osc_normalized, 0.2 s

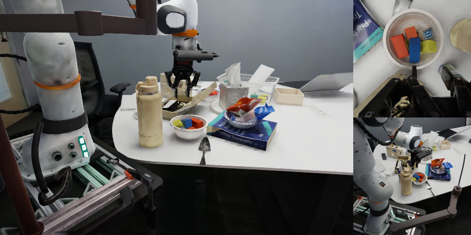R 410 -107 169, -5 0 -100, -85 52 4, 45. Camera -233 -663 442, 68 62 -40, 67 -74 0

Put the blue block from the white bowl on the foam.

[-0.007, -0.046, -0.069, 0.000, 0.000, 0.000, -0.04]
